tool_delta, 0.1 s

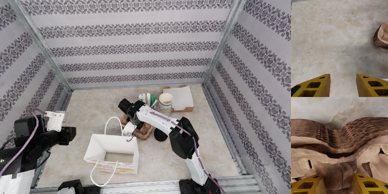R -72 750 400, -7 97 24, -85 -18 49, 30. L -349 552 269, 6 71 70, 100 0 -8, 30. Camera 849, -1 77 63, 100 2 0

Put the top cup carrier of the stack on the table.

R499506479499501500496 L500500500500500500499
